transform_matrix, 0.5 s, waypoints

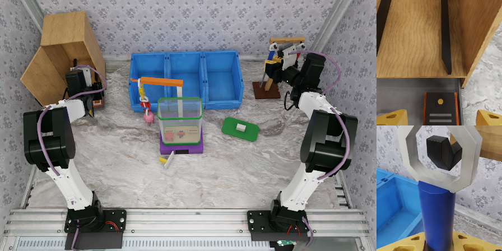R 524 -302 222, 83 51 -23, 53 -85 1, 16. L 502 387 98, 80 13 -59, 17 -99 0, 48. Camera -153 -5 943, 49 0 -87, 0 -100 0
right matrix: 0.188 0.527 0.829 0.524 0.129 -0.850 0.511 -0.302 0.974 0.011 -0.228 0.222; gripper: 0.016
left matrix: 0.581 0.167 0.796 0.502 0.101 -0.986 0.133 0.387 0.807 0.003 -0.590 0.098; gripper: 0.048

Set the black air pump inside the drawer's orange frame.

right matrix: 0.216 0.458 0.862 0.530 0.124 -0.889 0.441 -0.307 0.969 0.011 -0.249 0.220; gripper: 0.000
